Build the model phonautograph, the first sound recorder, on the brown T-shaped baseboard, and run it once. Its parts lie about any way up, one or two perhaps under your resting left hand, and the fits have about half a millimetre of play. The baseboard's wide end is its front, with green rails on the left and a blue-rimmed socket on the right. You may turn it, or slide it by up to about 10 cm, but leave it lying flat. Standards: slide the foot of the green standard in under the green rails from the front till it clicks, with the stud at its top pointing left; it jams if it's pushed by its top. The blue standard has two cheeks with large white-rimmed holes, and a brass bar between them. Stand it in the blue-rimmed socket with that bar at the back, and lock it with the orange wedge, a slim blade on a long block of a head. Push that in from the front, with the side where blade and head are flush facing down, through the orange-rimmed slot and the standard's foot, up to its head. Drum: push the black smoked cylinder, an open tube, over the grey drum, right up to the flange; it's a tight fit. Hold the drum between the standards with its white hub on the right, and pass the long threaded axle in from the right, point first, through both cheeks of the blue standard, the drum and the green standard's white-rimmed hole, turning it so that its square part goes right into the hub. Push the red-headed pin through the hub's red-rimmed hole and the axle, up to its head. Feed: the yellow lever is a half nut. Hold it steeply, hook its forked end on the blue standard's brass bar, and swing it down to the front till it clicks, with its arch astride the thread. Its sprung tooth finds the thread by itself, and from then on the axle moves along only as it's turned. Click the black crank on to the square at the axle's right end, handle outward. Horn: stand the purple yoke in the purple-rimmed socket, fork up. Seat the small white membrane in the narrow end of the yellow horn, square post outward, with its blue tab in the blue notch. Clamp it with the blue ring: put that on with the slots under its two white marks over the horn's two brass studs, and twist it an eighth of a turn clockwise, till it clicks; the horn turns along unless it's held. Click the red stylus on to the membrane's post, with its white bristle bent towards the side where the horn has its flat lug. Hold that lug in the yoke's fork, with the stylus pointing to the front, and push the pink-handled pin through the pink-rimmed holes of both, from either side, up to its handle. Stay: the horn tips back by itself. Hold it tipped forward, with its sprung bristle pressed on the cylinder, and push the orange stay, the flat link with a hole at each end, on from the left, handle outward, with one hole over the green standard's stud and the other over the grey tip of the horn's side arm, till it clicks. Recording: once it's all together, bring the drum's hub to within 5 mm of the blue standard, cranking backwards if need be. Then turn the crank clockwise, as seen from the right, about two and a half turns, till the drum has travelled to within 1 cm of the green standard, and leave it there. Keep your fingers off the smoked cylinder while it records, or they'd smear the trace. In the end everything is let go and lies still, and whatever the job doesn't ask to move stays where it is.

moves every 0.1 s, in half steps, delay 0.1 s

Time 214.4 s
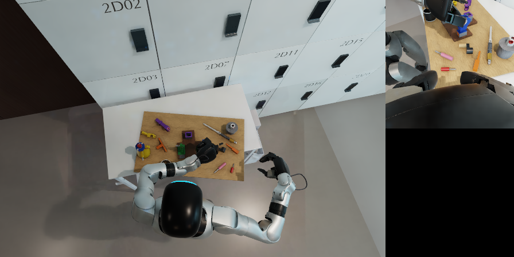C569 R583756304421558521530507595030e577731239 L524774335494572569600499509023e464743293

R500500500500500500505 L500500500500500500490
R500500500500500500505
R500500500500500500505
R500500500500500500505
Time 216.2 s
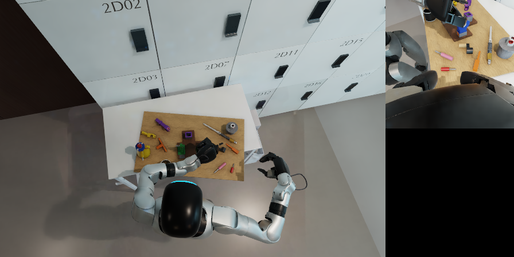C569 R583756304421558521530507595030e577731239 L524775335494572569600498510025e465744293

R500500500500500500505 L500510500
R500500500500500500505 L500508500
R500500500500500500505 L499512497
R500500500500500500505 L501512498
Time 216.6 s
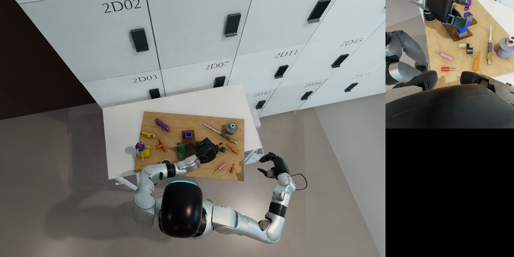C569 R583756304421558521530507595030e577731239 L524776335494572569599498510025e465744292

R500500500500500500505 L501512498
R500500500500500500505 L501508498
R500500500500500500505 L501504498e504494506
R500500500500500500505 Le503492508
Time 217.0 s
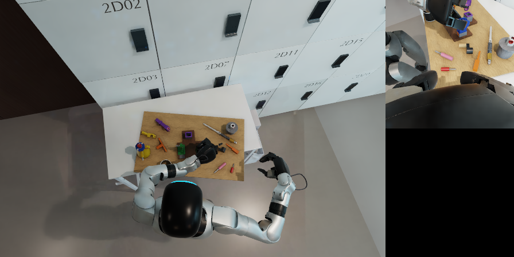C569 R583756304421558521530507595030e577731239 L524777335494572569599498510025e466745292

R500500500500500500505
R500500500500500500505
R500500500500500500505
R500500500500500500505
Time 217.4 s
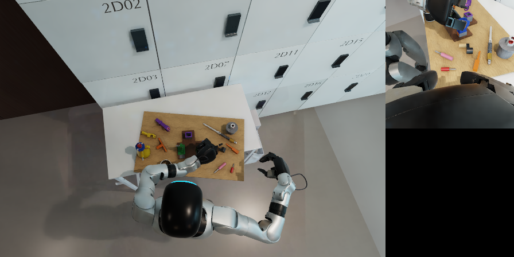C569 R583756304421558521530507595030e577731239 L524778335494572569600498510025e466744293

R500500500500500500505
R500500500500500500505
R500500500500500500505
R500500500500500500505
